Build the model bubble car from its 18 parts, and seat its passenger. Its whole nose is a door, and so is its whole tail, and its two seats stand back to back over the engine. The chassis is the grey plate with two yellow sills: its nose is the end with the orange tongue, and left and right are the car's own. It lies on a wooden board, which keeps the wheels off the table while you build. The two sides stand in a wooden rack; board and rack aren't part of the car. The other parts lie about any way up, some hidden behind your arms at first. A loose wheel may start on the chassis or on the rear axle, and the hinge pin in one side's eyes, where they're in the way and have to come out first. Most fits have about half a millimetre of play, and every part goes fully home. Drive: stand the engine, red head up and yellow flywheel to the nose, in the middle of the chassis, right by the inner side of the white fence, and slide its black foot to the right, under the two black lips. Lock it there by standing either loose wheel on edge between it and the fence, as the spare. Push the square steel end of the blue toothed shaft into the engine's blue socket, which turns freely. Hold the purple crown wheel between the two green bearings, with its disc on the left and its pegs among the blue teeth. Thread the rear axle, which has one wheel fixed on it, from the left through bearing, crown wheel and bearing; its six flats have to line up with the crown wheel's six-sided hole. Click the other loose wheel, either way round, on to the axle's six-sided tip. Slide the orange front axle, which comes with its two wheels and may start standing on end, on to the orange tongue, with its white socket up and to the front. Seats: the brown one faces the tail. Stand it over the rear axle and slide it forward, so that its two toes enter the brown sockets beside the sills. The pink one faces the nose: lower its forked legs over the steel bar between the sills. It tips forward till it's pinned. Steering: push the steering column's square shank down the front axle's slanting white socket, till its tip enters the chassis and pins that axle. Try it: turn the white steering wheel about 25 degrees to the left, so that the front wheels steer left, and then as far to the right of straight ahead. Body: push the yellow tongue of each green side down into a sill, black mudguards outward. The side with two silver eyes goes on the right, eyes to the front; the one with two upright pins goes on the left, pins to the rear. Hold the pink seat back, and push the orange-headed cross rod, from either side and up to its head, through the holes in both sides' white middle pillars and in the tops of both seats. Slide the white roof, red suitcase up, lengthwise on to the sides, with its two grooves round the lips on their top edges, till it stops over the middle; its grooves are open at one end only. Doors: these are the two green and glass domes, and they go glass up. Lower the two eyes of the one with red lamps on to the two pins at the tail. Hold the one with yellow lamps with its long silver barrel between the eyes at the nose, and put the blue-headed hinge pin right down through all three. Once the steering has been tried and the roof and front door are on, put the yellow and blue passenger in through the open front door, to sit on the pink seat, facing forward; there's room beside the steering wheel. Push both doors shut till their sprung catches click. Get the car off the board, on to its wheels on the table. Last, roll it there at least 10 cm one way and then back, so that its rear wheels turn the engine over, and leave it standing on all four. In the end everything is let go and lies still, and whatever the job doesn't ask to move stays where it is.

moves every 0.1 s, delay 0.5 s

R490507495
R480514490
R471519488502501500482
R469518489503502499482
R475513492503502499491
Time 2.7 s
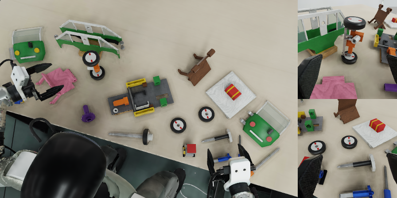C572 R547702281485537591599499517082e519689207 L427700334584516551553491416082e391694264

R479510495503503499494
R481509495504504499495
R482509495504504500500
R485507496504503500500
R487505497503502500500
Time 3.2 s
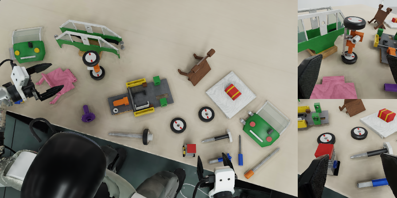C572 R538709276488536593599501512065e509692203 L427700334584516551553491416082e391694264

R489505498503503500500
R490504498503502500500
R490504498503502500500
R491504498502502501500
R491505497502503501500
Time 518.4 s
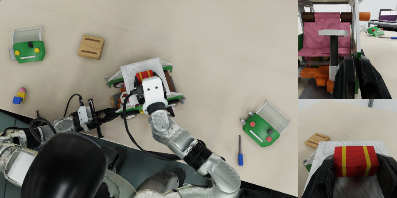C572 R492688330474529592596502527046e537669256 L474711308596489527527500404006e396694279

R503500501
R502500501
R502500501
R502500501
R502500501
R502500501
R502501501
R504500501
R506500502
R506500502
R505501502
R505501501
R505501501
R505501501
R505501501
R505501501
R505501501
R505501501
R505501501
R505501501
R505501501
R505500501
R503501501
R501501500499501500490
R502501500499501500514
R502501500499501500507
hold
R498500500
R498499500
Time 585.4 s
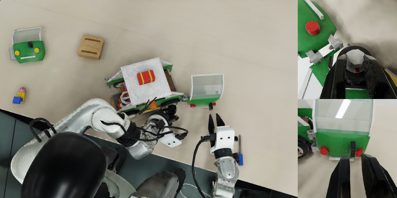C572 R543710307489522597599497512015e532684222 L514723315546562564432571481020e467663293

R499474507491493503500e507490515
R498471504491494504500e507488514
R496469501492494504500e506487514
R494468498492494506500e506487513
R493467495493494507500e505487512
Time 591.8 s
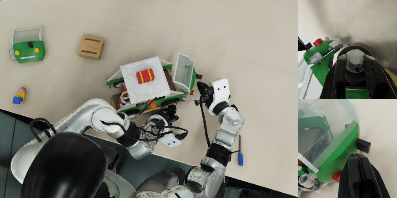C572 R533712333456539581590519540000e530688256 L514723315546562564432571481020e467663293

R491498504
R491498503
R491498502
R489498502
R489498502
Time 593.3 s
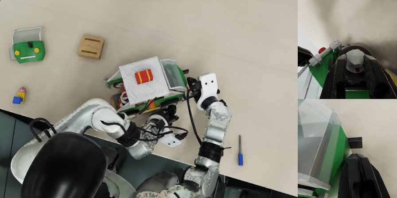C572 R526712337458540581591518538000e528690257 L514723315546562564432571481020e467663293

R497499501
R497499500
R498499500
R498499500
hold
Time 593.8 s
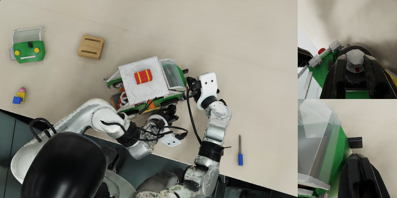C572 R525712337457540581590518539000e528689257 L514723315546562564432570481020e467663293

hold
R505497495
R511496491
R515495489
R515498492
R517499493500503499500
R519499494500504498500
R521499493499505497500
R523500494499506497500
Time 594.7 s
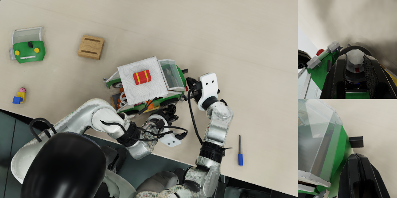C572 R525710335454539580589519542000e529689256 L513723315545562564431570481020e467663293

R523500494499506497500
R522500494499505497500
R523500494499506497500
R520501496499506497500
R518502497499506497500
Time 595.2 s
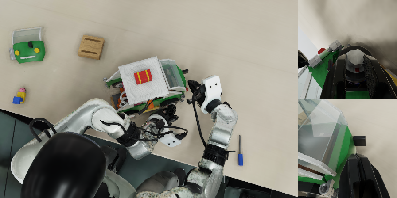C572 R526709333451537579587521545000e530688255 L513723315545562564431570481020e467663293

R517502498499506497500
R517502498499506497500
R517501498499506497500
R517501498499506497500
R513502499499505498500
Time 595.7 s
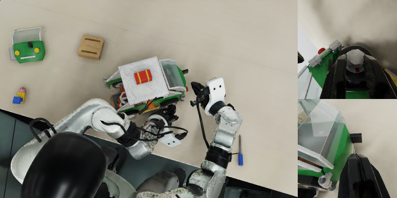C572 R528708331450537578587521545000e531688254 L513723315545562564431570481020e467663293

R508502499499503499500
R505502499
R503501499
hold
hold
hold
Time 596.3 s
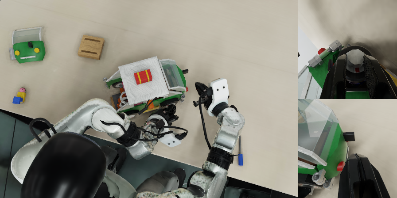C572 R531708331454538580589520541000e531687253 L513723315545562564431570481020e467663293

hold
L500500500500500500514
L500500500500500500509
L499501500500500500506
L496503500
L497503500
L497503500
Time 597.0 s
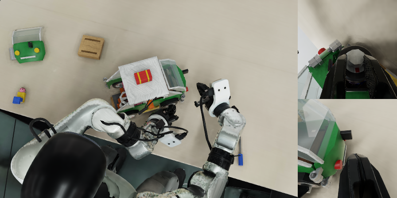C572 R532709331455539581589519540000e531687253 L514723315546562564432570481021e467663293

L497503500
L497502500
L497502500
L498501501
hold
hold
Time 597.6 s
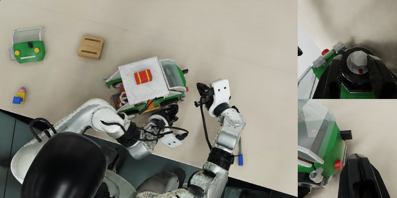C572 R532709331455539581589519540000e531687253 L515722315548561564432572483029e467663293

hold
hold
R509491493
R517482486
R525473479500501499500
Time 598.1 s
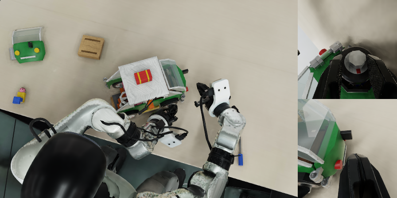C572 R532709331455539581589519540000e532687253 L514723315547561564432571481029e467663293

R526469477
R527468477500502499500
R526470478500504499500
R522474481500505498500
R518478484499505498500
R510487491
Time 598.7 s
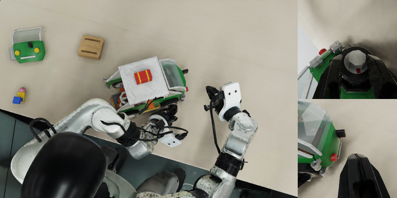C572 R540702325457541581590517539000e535683250 L514723315546561564432571481029e467663293

R504494497
R500498500
hold
hold
R500498500
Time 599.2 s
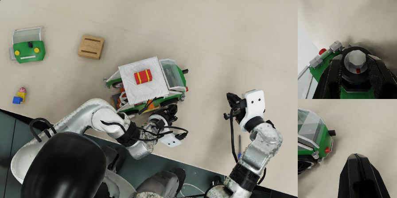C572 R551691316464544582593513533000e539676244 L514723315546561564432571481029e467663293

hold
hold
hold
hold
L495494493
L490487486
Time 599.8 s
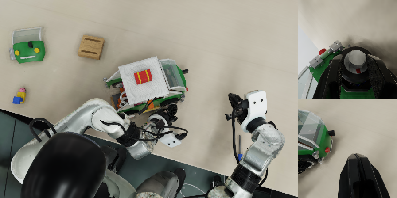C572 R551690316464544582593514533000e539675243 L514723315546561564432571481029e467663293

L490485477497499499500
L493486473495500499500
L504489467490500496500
L513491463485500494500
L513494471487499494500e505491493
L515493470485499493500e505489493
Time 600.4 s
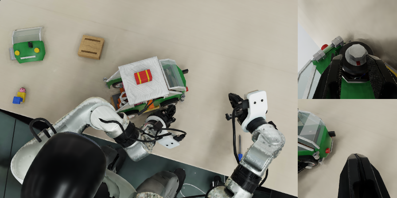C572 R551690316464544583593514533000e539675243 L512720313546561564432571482029e467662293

L517492467482498492500
L513495472485499494500
L515491472485499493500
L518488470482498491500
L521483467479497489500
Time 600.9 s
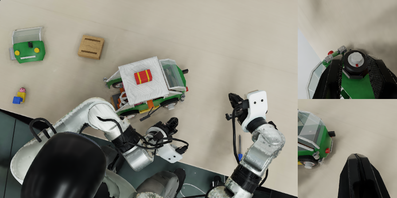C572 R551690316464544583593514533000e539675243 L515715300551566555437572471029e467660292

L521480468478497488500
L520478472478496488500
L519477475478496487500
L517475481479495487500
L516474483479495487500
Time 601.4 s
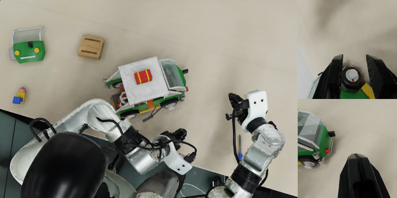C572 R551690316464544583593514533000e539675243 L521711290556571542446570454029e468658291

L515472488479494487500
L514471491479493486500
L512470497480493486506
L510470499480493486506
L508469504481492485506
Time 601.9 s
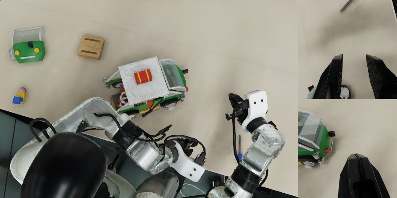C572 R551690316464544583593514533000e539675243 L529702280567570525461562432029e467658292

L506470506482492485500
L503470513483492485505
L500471516483491485500
L497472521483490484505
L495473523484490484500
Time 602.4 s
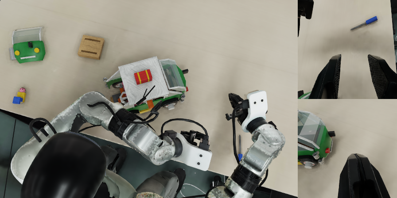C572 R551690316464544583593514533000e539675243 L533691281577562516481546413035e464659297

L492474527486490485505
L490476528487490485500
L492481518491493489500
L490484518492493489500
L488485523491492489500e485516504
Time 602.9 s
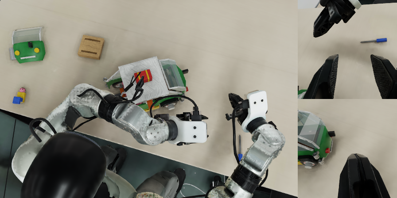C572 R551690316464544583593514533000e539675243 L533682291586549518505526404042e457664303

L487487525492491489500e485515504
L485486526494491489506
L482488528495491490506
L481489529494490489500
L480490528495491490500
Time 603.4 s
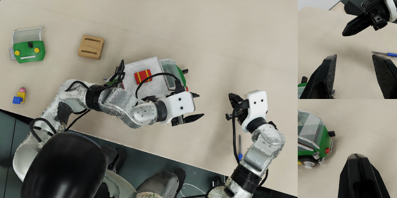C572 R551690316464544583593514533000e539675243 L528676304589539525523509403045e448669307

L479492528495491490500
L477492529496490490500
L486491517497494492500
L484492517498494492505
L480495520498493492505
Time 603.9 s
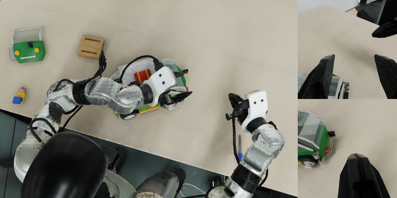C572 R551690316464544583593514533000e539675243 L520676319587532537540497409051e439675309

L474498526497490492500
L475497525498490492500
L474497525498490492500
L476497521499492493500
L475497520500492493500
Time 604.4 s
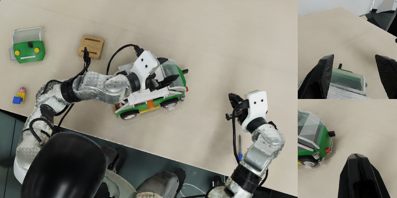C572 R551690316464544583593514533000e539675243 L510677331583528548552488416054e431679308

L473499521500491494500e486511492
L477498518500492494500e490510492
L476498517500492495500
L472501518500491495500
L471501519501491495500
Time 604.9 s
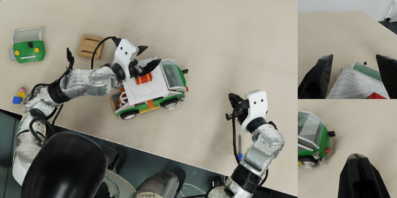C572 R551690316464544583593514533000e539675243 L497682344575525561565481427055e421684306

L470501518501491495505
L468503519501490496505
L466504519501489496500
L478499513502493496500
L476500512502493497500
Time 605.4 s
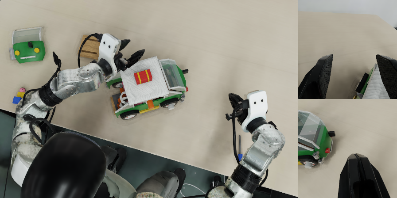C572 R551690316464544583593514533000e539675243 L486686352568524570574477436055e415687302

L471503513502491497500
L464507515501489498500
L476500510502493497500
L475500509502493498500
L470503510502491498500
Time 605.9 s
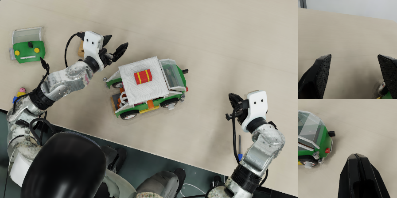C572 R551690316464544583593514533000e539675243 L473691359558523578581475447059e409689298

L463507512502489499500
L474501508503493498500
L473501507503493499500
L469504506503491499500
L462507507503489500500
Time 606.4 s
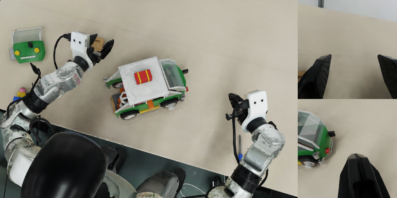C572 R551690316464544583593514533000e539675243 L460696364547523585587475458059e405690294

L473501506503492499500
L472500504503492500500
L467504503503491501500
L461508502503490502500e494506486
L473501503504493501500e497505490
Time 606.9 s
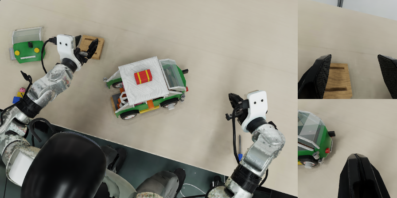C572 R551690316464544583593514533000e539675243 L446702367535524591593477470059e401691290

L472500501504492501500
L467503498504491502500
L460507496503489503500
L473501498503492502500
L473501496504492502500
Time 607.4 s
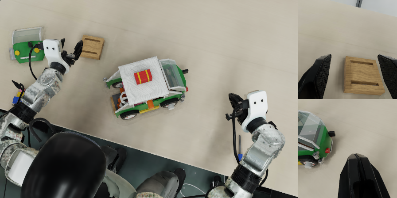C572 R551690316464544583593514533000e539675243 L433707368522523595596481482059e398693285

L467503493504491503500
L461506491504490504500
L464502490504490505500
L470500490504491504500
L475499490503492504500
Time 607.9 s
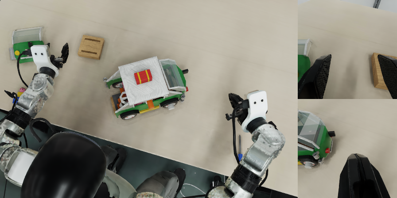C572 R551690316464544583593514533000e539675243 L420711367509522597599486494059e396694280

L480498493503494502500
L484497493502495502500
L486497493502495502500
L488497494502496502500
L491495495503497501500
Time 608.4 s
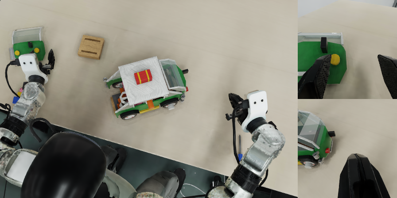C572 R551690316464544583593514533000e539675243 L406716362495520598600494506059e394694275

L491496495502497501500
L490497495502497501500
L491496495502497501500
L492496496502498501500
L494497497
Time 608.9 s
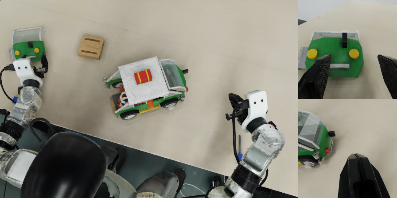C572 R551690316464544583593514533000e539675243 L399716360487518598599498513059e393694272

L496496498
L496497498
L497497498
L497496499
L497497499
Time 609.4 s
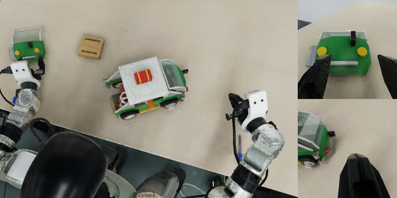C572 R551690316465544583593514533000e539675243 L397717358484517597599500516059e393694271

L499497499
L500497500
hold
hold
hold
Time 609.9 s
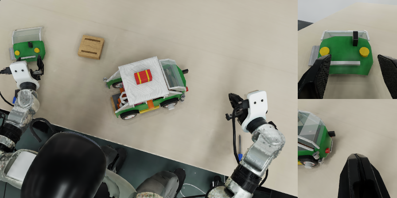C572 R551690316465544583593514533000e539675243 L396717358484517597599501516059e392694270

hold
L499500511500500500461
L499501520500500500461
L497504517499500501475
L496509512497500502494
L497509512
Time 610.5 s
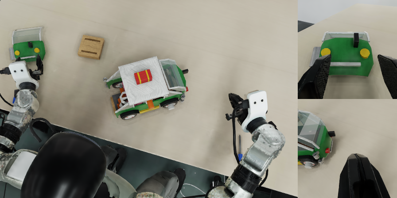C572 R551690316465544583593514533000e539675243 L396716358484516597599500517059e392694271

L498507510
L498508508
L499508508
L500506509
L499507507
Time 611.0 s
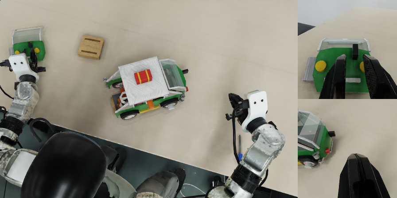C572 R551690316465544583593514533000e539675243 L395715365484514598599500516021e395695276

L499506507
L500506507
L501505506
L501505503499500500479
L502504502499500500479
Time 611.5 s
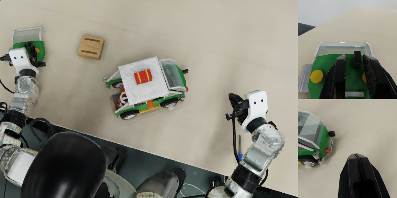C572 R551690316465544583593514533000e539675243 L394716369484515598599500516021e397695280

L502503501499501500492
L502503500499501500493
L503503500499501500493
L502503500
L502503500
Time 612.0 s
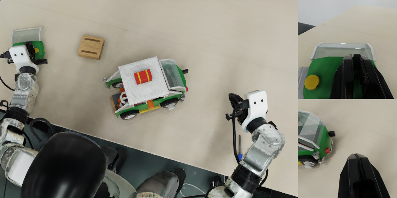C572 R551690316465544583593514533000e539675243 L394717371484515597599500517008e399695282

L502503500
L502502500
L502502500
L501502500
L501502500
L500502499
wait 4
L500494500
L500487500
L499481500
L498476501
L498478503503498500493
L498480504505498500493
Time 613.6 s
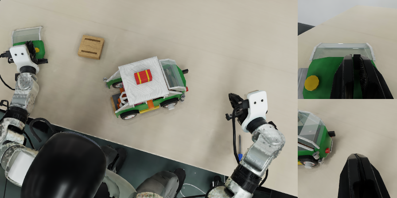C572 R551690316465544583593514533000e539675243 L394717372485516598599500515008e398695282

L497484504505498500493
L496484504505499500493
L496484504505499500493
L496484504505499500493
L497488503504499500493
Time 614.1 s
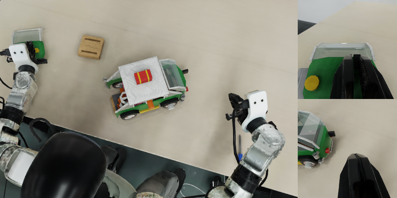C572 R551690316465544583593514533000e539675243 L395715370486521597599501515008e396693281

L498491502503499500493
L499495502
L500497501
hold
hold
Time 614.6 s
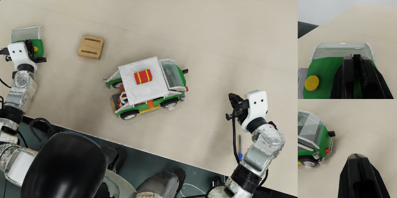C572 R551690316465544583593514533000e539675243 L395712371485518597599501515008e396692281

hold
R488504500507496500500
R476507499513493500500
R464505500518490500500
R461500501520489499500
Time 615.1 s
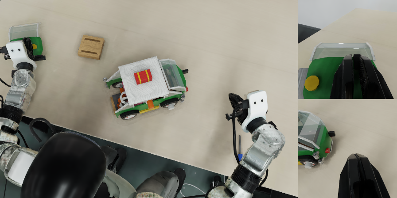C572 R551690316465544583593514533000e538676243 L394710372484516597599501516008e396692282

R472497502515492499500
R473498501514494499500
R468503500513494499500
R466506499512493500500
R465506500511494498500
R462510499508495498500
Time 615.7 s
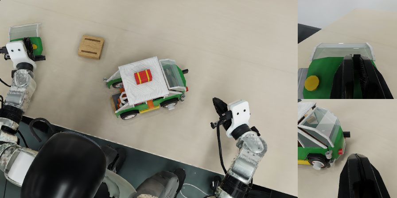C572 R540696314455529584589509544000e535685237 L394710372484516597599501516008e396692282

R462510498507496499500
R465509499504497499500
R468508499502498499500
R471508499
R476507498
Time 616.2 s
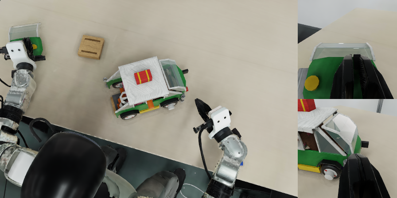C572 R527698314449515585586501551000e530693234 L394711371484516597599501516008e396692282

R484505499
R486504499
R486505499
R486505498
R487505498
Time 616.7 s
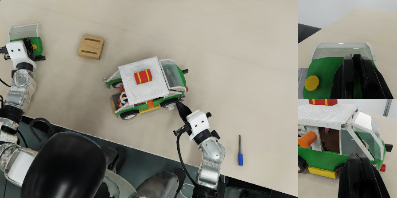C572 R514702314447512584585498553000e524698230 L394711371484516597599501516008e396692282

R487504499
R487504499
R487504499
R490504498
R492503498
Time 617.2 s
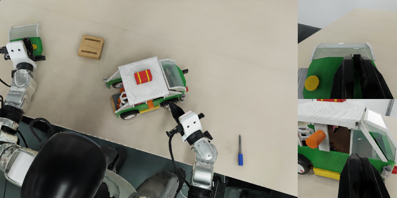C572 R510703313447512584585497553000e523699229 L394711371484516597599501516008e396692282

R494502499
R495501499
R495501499
R495501499
R496501499
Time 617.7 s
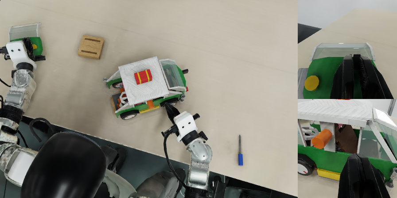C572 R507704313447512584585497553000e522700229 L394711371484516597599501516008e396692282

R498501499
hold
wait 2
R497501504
R494501508501500499500
R493501511
